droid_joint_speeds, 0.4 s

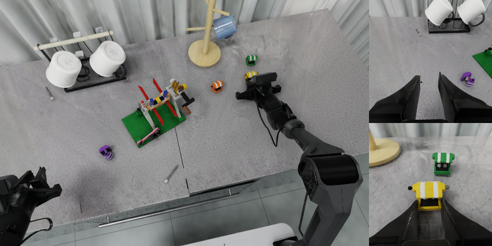R joints -9 123 -74 -18 -20 17, 575 -340 9, 89 2 -45, 2 -100 0, 29. L joints 14 62 -50 -32 30 34, 327 339 178, 82 0 -57, 1 -100 1, 25. Camera 141 -2 759, 39 -7 -92, -20 -98 -1

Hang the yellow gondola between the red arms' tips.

[0.09, -0.36, 0.44, 0.39, -0.06, -0.30, 1.00, 0.01, 0.00, 0.00, -0.01, 0.00, 0.01, 0.74]
